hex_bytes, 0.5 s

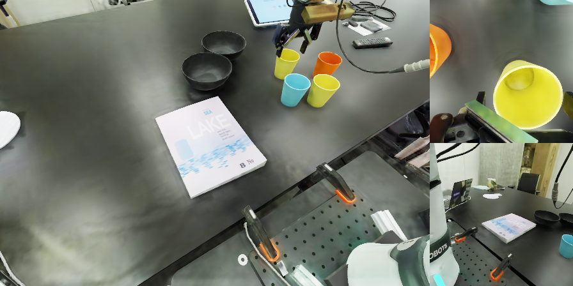R 271 397 669, 1 100 0, -96 1 -28, 88. Camera 483, 2 81 58, 100 -3 0

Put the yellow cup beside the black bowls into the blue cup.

7FB80286C800800800000
